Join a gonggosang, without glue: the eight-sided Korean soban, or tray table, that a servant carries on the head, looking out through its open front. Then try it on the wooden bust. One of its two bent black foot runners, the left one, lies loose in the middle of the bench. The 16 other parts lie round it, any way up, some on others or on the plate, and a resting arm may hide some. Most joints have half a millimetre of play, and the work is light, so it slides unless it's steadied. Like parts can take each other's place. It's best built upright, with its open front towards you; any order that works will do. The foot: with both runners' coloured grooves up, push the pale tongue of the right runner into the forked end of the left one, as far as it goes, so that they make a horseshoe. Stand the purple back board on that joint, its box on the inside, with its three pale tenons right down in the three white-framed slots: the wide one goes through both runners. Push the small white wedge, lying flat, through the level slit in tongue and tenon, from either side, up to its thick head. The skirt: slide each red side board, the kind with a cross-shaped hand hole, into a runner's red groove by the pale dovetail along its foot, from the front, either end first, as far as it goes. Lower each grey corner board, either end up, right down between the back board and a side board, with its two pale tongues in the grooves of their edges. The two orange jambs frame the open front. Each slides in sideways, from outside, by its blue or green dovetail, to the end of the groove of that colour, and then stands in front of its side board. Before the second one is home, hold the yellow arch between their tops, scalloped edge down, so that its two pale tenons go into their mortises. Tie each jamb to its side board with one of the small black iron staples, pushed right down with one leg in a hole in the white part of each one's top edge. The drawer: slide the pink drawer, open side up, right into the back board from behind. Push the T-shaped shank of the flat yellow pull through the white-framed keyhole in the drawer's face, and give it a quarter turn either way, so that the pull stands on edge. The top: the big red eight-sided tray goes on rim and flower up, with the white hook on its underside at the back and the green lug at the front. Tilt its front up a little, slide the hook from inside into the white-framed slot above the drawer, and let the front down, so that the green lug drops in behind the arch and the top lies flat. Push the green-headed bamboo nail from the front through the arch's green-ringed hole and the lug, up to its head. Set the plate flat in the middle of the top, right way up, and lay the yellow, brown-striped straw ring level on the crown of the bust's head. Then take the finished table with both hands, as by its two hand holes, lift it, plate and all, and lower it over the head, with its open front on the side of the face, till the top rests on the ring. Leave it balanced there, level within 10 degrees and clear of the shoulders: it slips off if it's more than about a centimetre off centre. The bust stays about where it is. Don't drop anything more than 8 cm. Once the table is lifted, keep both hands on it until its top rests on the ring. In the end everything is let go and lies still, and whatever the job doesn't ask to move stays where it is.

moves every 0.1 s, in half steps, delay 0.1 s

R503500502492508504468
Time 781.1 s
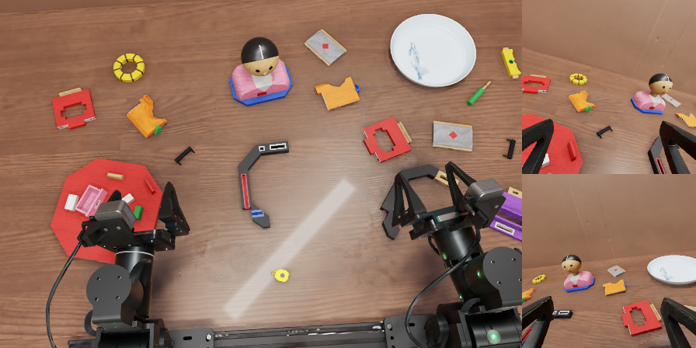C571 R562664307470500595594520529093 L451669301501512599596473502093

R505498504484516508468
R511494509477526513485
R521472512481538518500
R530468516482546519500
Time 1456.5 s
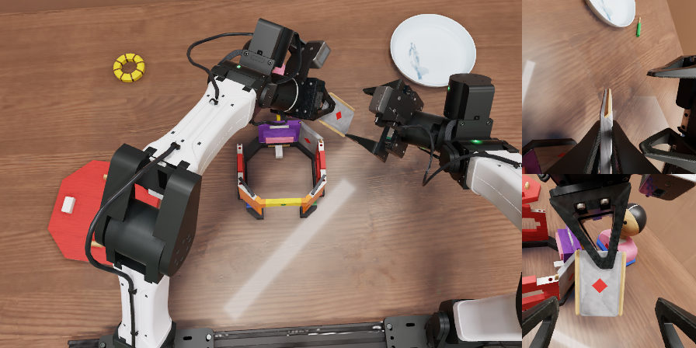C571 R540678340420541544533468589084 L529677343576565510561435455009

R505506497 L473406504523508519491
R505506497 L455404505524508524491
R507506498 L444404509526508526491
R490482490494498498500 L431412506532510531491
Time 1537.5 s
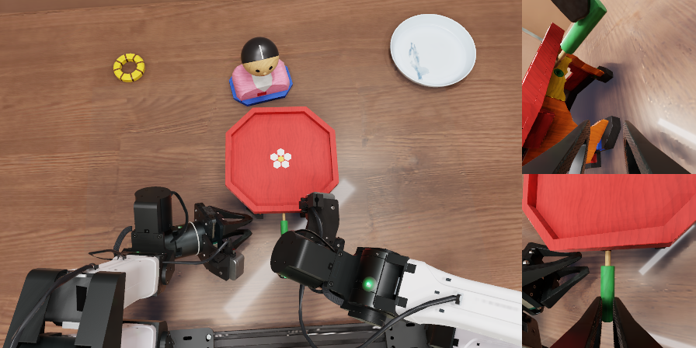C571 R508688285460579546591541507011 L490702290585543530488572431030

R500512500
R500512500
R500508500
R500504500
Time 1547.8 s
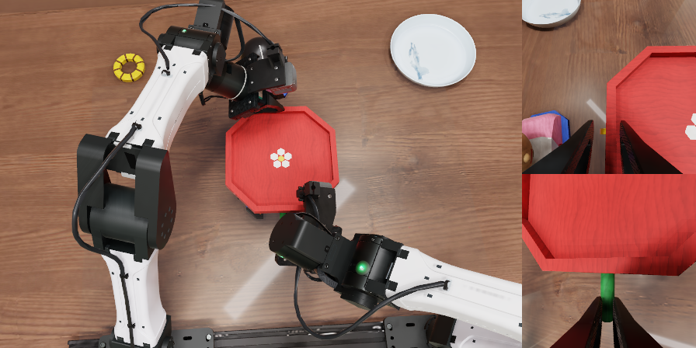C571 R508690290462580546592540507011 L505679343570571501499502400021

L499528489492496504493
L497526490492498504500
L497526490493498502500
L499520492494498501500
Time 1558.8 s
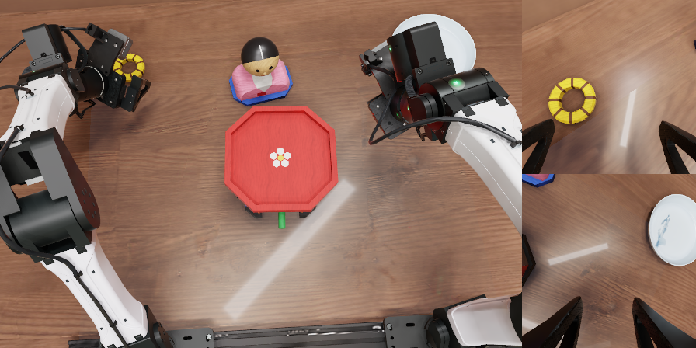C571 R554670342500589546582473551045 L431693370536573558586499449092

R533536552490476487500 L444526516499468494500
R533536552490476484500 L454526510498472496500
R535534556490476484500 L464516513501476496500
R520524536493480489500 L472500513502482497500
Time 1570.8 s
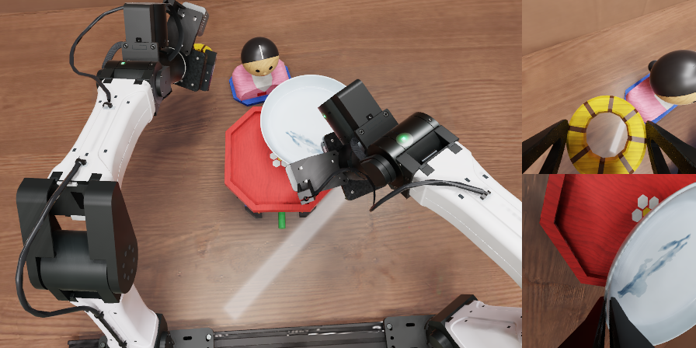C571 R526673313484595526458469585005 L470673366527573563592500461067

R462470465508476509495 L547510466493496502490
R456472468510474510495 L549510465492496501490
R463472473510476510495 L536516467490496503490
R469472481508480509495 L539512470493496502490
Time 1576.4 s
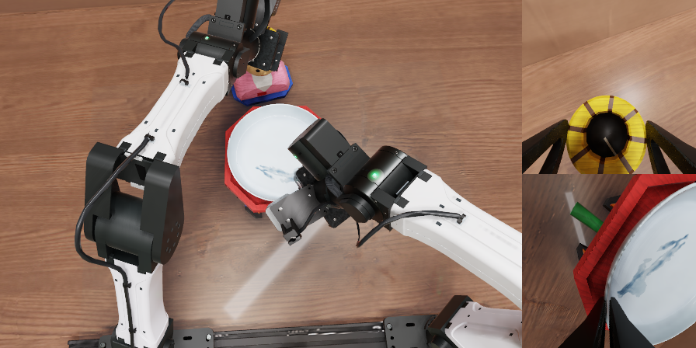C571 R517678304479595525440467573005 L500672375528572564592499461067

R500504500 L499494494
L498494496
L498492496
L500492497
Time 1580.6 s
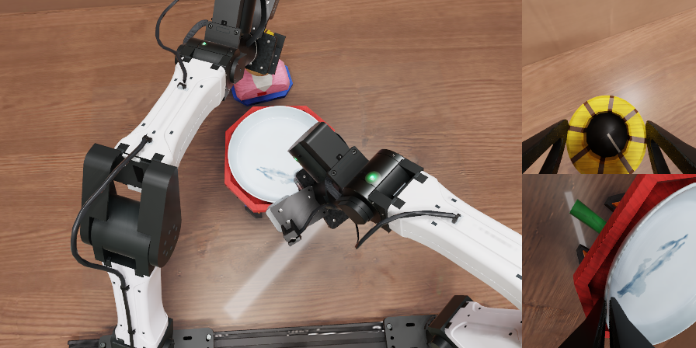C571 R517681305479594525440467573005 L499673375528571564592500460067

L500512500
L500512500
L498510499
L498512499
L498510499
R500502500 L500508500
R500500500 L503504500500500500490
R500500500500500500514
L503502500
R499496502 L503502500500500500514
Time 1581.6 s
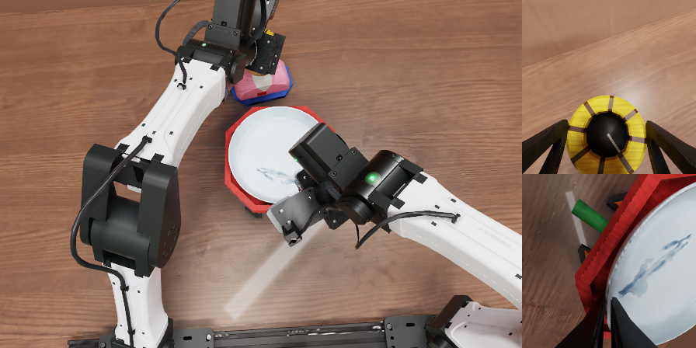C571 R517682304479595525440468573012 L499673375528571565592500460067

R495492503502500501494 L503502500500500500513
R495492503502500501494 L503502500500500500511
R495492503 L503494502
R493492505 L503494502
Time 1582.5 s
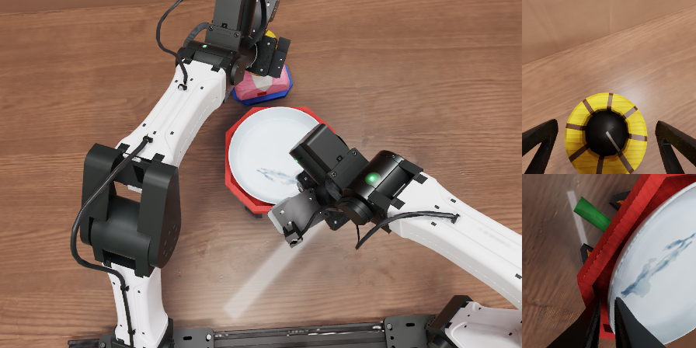C571 R518682304480595524440468574015 L499674374528571564592500460089

R496494505 L500496503
R496494505 L500496503
R498494503 L500496503
R496494502 L500496503
R496494502 L500496503
R498494503
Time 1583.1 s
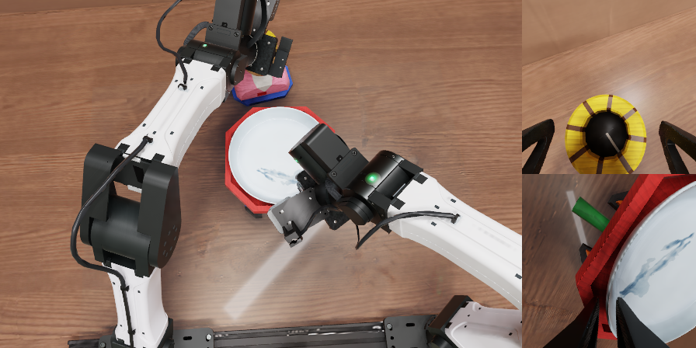C571 R518682304480595525440468574016 L499673375528571565592500460092

R498494503
R498494503 L500504500
R498496503 L500504500
L500504500
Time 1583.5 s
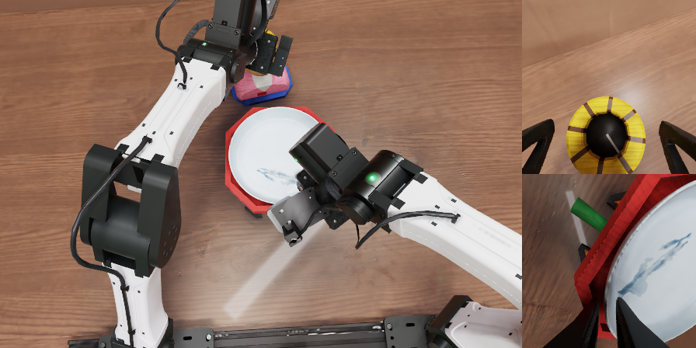C571 R517681304480595525440468573017 L499673375528571565592500460092

hold
hold
hold
hold
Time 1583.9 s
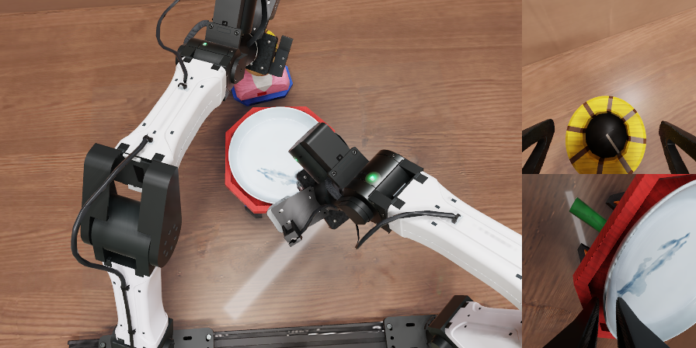C571 R517681304479595525440467573017 L499673375528571564592500460092

hold
R494482501500500503500 L500480503503500500500
R490466503502500504500 L499458507506500499500
R497460498 L496446502507500498500
R505466491 L489442494
R511460483 L481454469500500500500
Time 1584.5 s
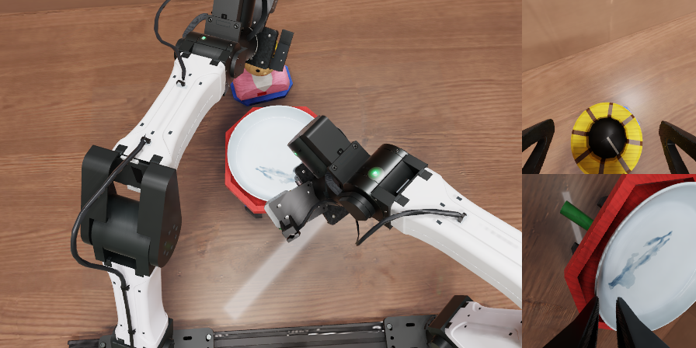C571 R516677305478594526441466573017 L499670375528571564592500460092

R515446481 L475446452497498500500
R516460487506496512513 L480436454502496488500
R519484492509492520513 L487440462503494474500
R525500494514482527507 L486466456495494461500
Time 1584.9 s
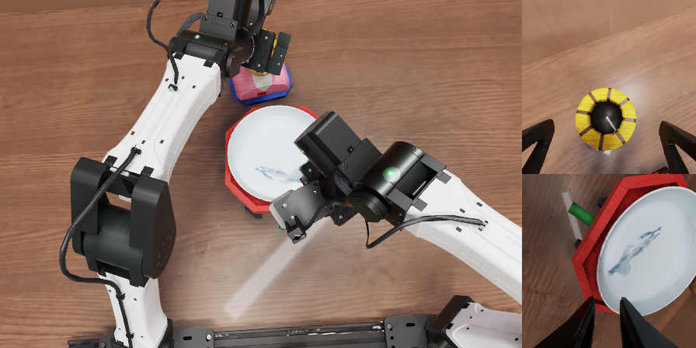C571 R517670304475592529442462572026 L498665370528573563592498461092

R539516493513476526500 L480486448489494453500
R537516499517470526500 L471494436485496448500
R534516499519466528500 L475490429487498446500
R533522501519464528500 L477490420485498445460
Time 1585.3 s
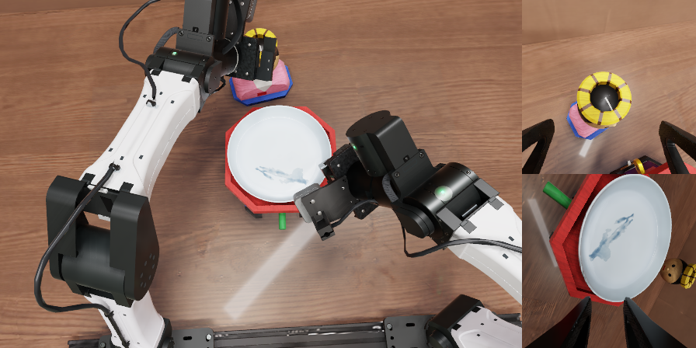C571 R523667309457581540448442563029 L493665364540569561591477466092

R532526502518462529500 L479494414485500445460
R528538504516460531500 L478502409484502444460
R522548505514458531500 L476508405484502444477
R516550500514458534500 L477510403484504444488
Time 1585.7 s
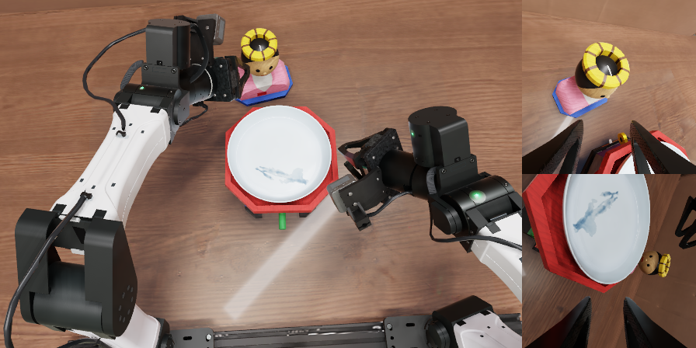C571 R531669316441566547454425547029 L487667354554561557583452472036

R512550497513460536500 L479512401482506445500
R502542481504466527500 L490502423487506459500
R499540482504468531500 L491504421488508460500
R502540491509470537500 L488504416491508457500
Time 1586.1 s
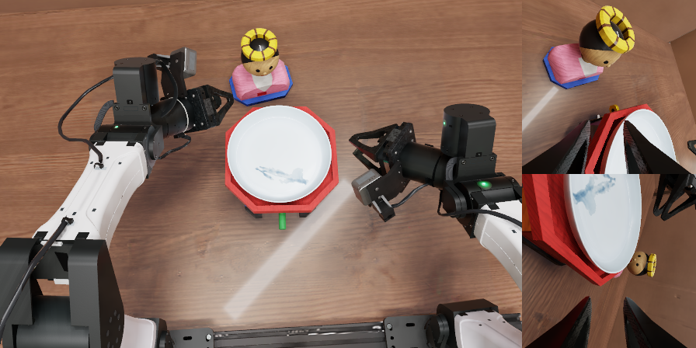C571 R536673322426550545462414533029 L481671343567552553570432479030

R504544485499476530500 L486504425491506463500
R499550476500472528500 L487508423488508460500
R497540485516470528500 L488510416489510456500
R499544479507476521500 L489506427490510464500
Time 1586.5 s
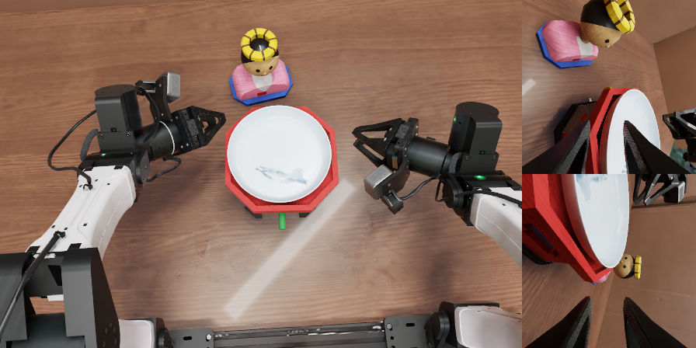C571 R538676327416533543472406518029 L477674335575543551557420483030

R495554471499476524500 L494514424487510462500
R493548479508474529500 L494518424487512459500
R497552475496480525500 L495520429486510463500
R494550472485480522500 L498518432487512462500
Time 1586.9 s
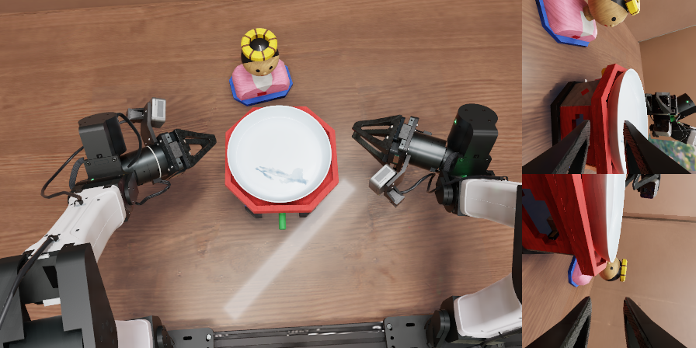C571 R539681331409517538481402500029 L473678326582533547542410489030

R491526483494482521500 L499516433488512460500
R492526491494486518500 L499516433487512462500
R490522490486490512500 L504512437487514462500
R487514487482494506500 L506506444491514463500
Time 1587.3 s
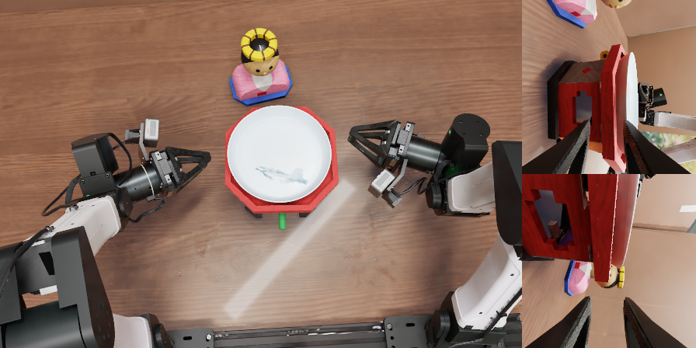C571 R538685331406508532490401494029 L471681320588522542527404495030

R487506487489496504500 L505504448492512465500
R490506487493498502500 L506500454492510471500
R490508487492498501500 L508498458492510471500
R493512487490500500500 L510498459494510469500
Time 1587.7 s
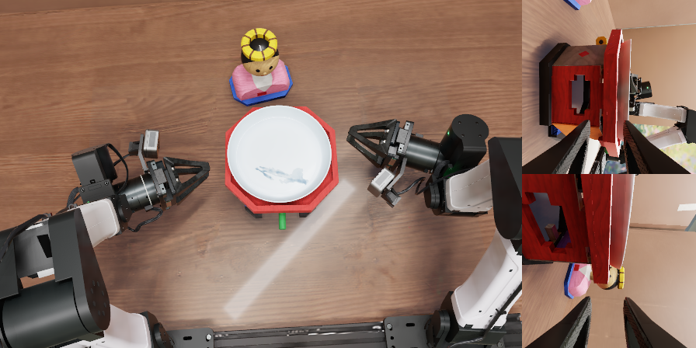C571 R537684331405506532492400495029 L471683316592512538514401498030

R494512488490500500500 L512502459491508475500
R496510489492500501500 L514504457488506480500
R494508488494500501500 L513504462488504486500
R496508489494500501500 L512504466489504488500
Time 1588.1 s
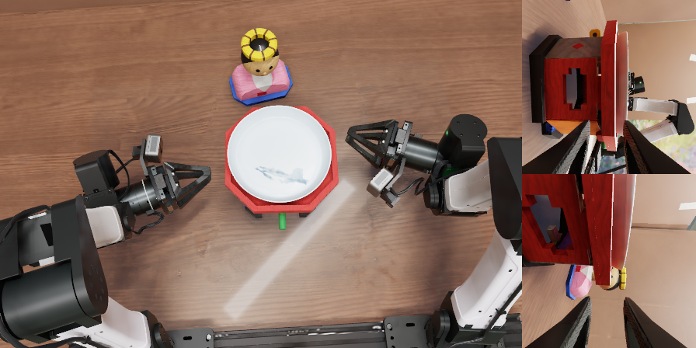C571 R537685331405507532492400496029 L471684314593506536507400497030

R499510489494500501500 L509502469489504491500
R499508492 L507500472493504492500
R499504494 L507498475498504493500
R500504497 L506494479504504495500
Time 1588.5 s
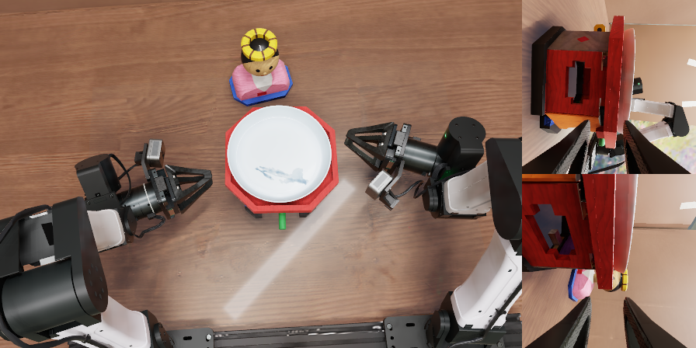C571 R537685330405507531492400498029 L472685313593506536505400503030

L505496478502504494500
L505498481499504494500
L503496487
L502496491
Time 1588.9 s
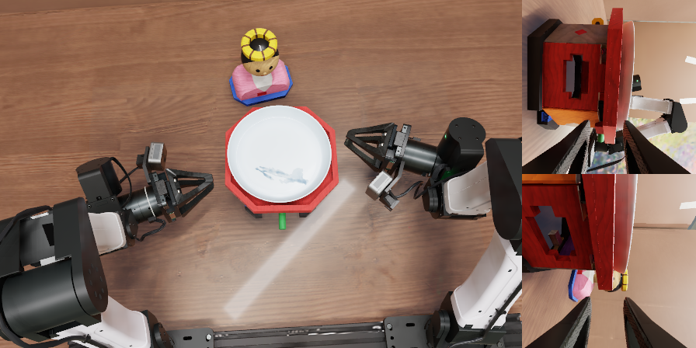C571 R537685330405507531492400498029 L472685311594504534503400502030

L501496496
hold
hold
hold
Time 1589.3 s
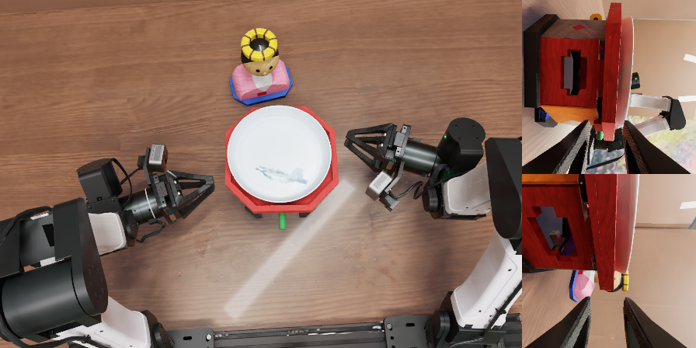C571 R537686330405507531492400499029 L472684310594503533502400502030

hold
hold
hold
R492502501 L505502504
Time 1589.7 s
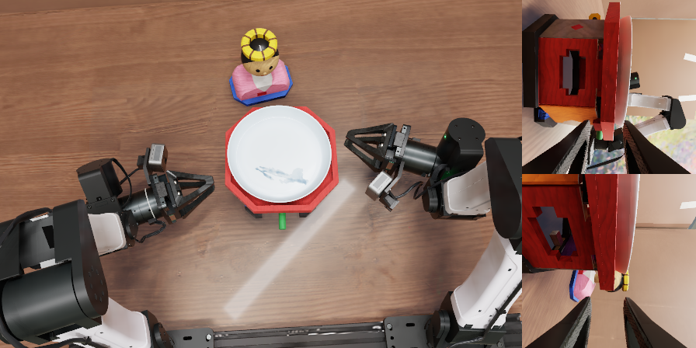C571 R537686330405507531492400499029 L473684310594503533502400501030

R483504505 L511502506
R478504508 L519504508493498499500
R477502513 L525516507478496495500
R486496514 L522524505468496492500
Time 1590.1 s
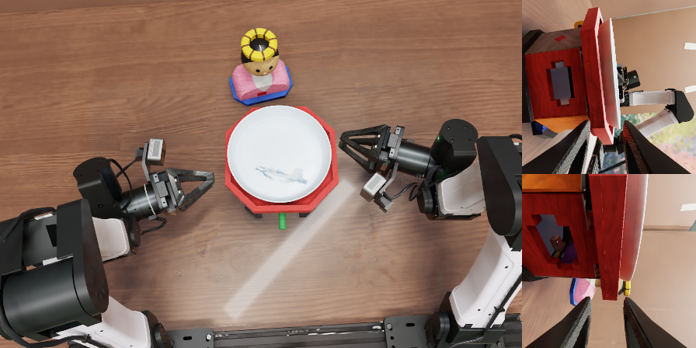C571 R534687329405508530492400499029 L474681311594502533506401487030

R486494517 L518526506466494491500
R488492518 L515520510474494494500
R487492520 L517520511475496496500
R485490522 L517518511481496498500
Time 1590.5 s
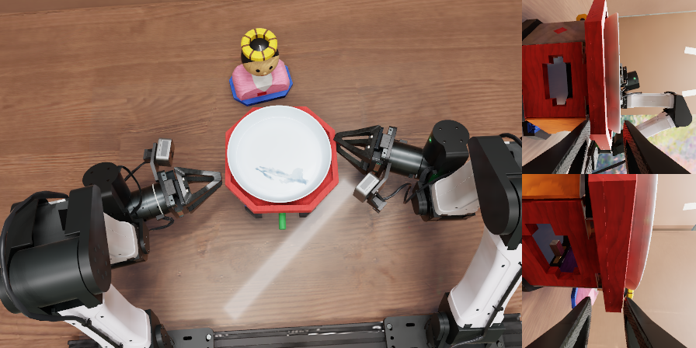C571 R531688329405508530492400501029 L476682312594502533504400493030

R484488523 L517516514488494498500
R488488521 L513516513488494498500
R497488520 L508518509484494498500
R501488518 L505516507487496497500
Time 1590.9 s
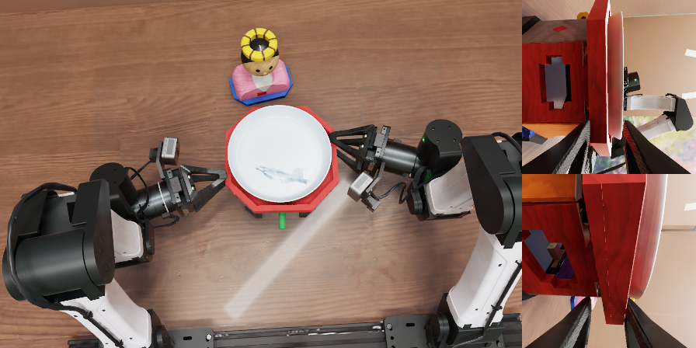C571 R529688330405508530492400501029 L479683313594502533503400496030

R501488518 L502514507490496500500
R501488518 L502516504490496500500
R501488518 L502512507493496499500
R500490513 L501508506
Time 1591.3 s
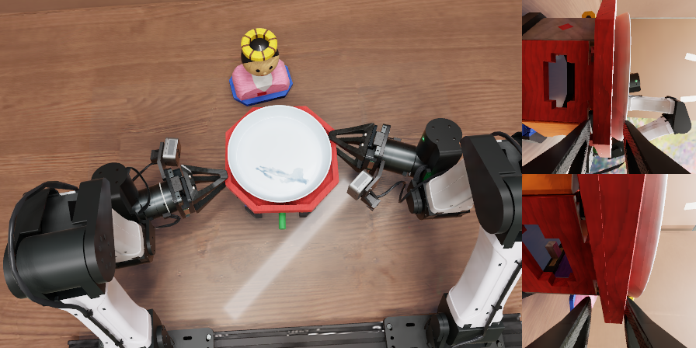C571 R528688331405508530492400500029 L479683313594503534503400500030

R501494508 L500508503
R500496503 L500504503
hold
hold
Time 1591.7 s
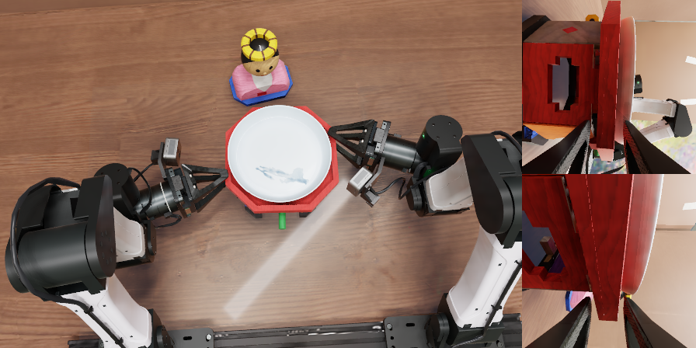C571 R528687332405508531492400499029 L479684313594503535503400502030

hold
hold
R502498501500500500495 L504500498502502501495
R502498501500500500495 L508500496500502500495
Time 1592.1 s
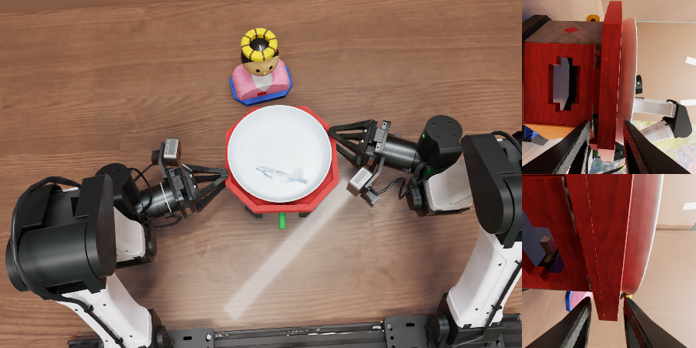C571 R528687332405508531492400499029 L479685314594503535503400502029

R502498501500500500490 L507500498502502501490
R500498500500500500493 L504500498502500501492
hold
hold
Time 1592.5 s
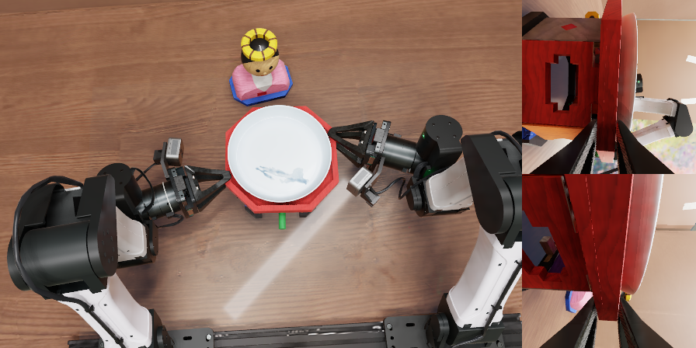C571 R528687332405507531492400499019 L480684313594503534503400501018

hold
hold
R500498500500500500494 L500500500500500500495
R500498500500500500494 L500500500500500500495
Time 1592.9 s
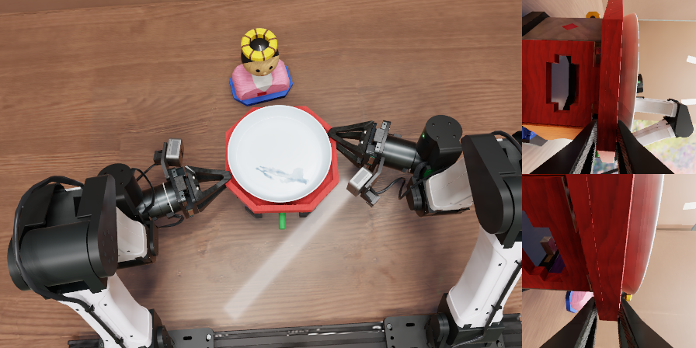C571 R528687332405508531492400499019 L480685313594503534503400502018

hold
hold
hold
R501500498500500500484 L500500500500500500483
hold
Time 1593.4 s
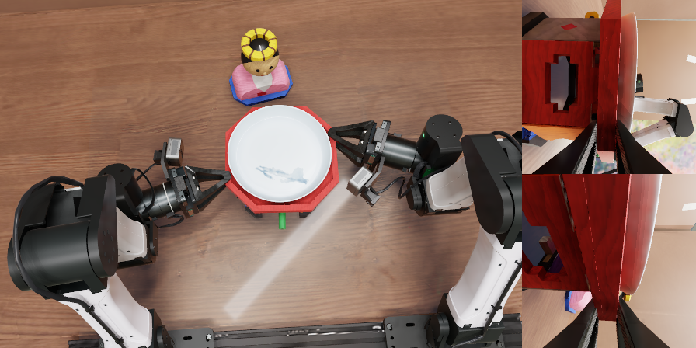C571 R528686332405507531492400499016 L480684313594503534503400501016

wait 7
R500496500 L500496500
R502492501 L500494500
R502486501 L500486500
R502480501 L500480500
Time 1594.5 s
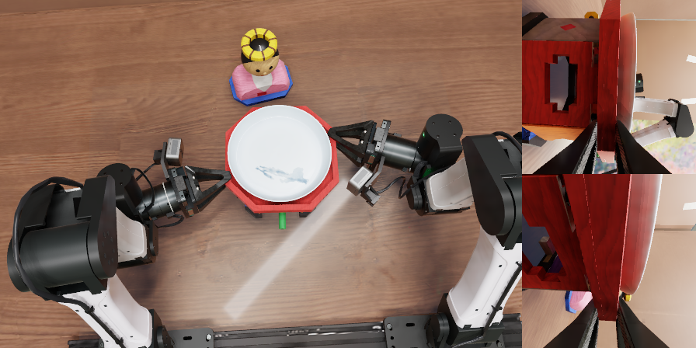C571 R528686332405508531492400500016 L480684313594503534503400501016

R502470501 L500472500
R499462502 L500466500
R499464502507500501490 L500470503507500501490
R500470503510500500490 L500476503509500502490
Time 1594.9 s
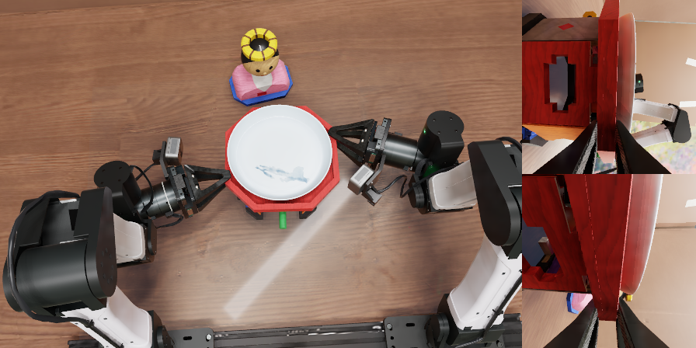C571 R528685332405510530491400504016 L480682313594504535503400505016

R500476503510500500490 L500482503507502501490
R500476503512500502490 L500482503509502502490
R500474503512500502490 L500482503512502502490
R500474503513500500490 L500482503512502502490
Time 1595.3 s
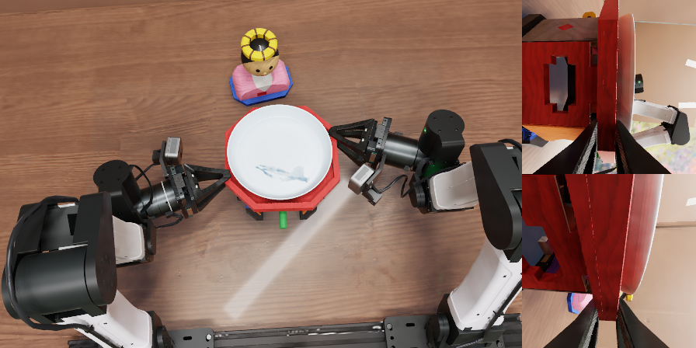C571 R528685332405510530491401505016 L480682313594505535503400506016

R500478503512500502490 L500484503510502500490
R499482502510500500490 L499488502507502501490
R499490502 L500494500
R499494502 L500496500
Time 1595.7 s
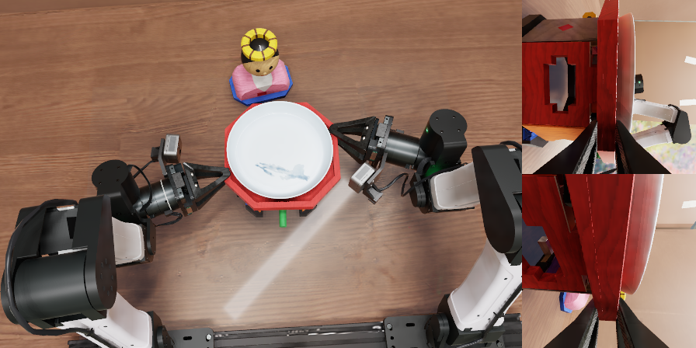C571 R528682332405508531492400501016 L480680313594504535503400501016

hold
hold
R500478503 L500480500
R500458503 L500460500
R498432503 L500434503
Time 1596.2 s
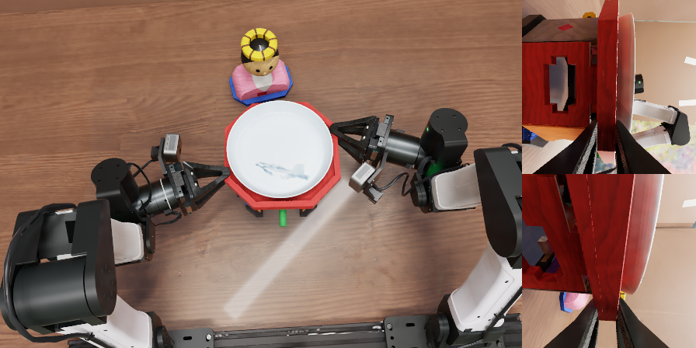C571 R528682332405509531492400502016 L480679313594504535503400503016

R497416508507498501490 L499422507507500501490
R494410513509498502490 L497416513507500501490
R492406519509496502490 L496412518509500502490
R492406527509496502490 L496412525507500501490
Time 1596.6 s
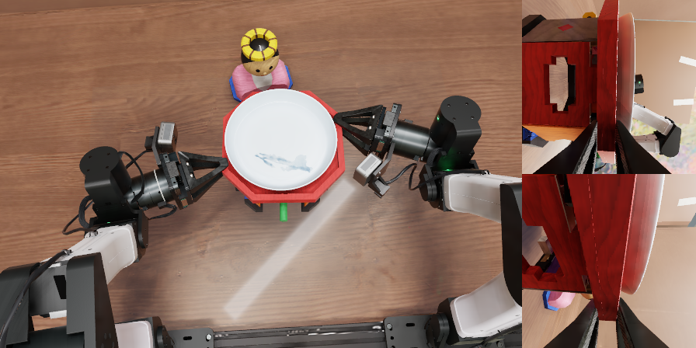C571 R529670332406509532491400503016 L480667314594504534503400504016

R492406532510496500490 L495412529509498502490
R489408543510496500490 L493414538509498502490
R487410548509494502490 L492418542509496502490
R484418562509492502490 L490424551510494500490
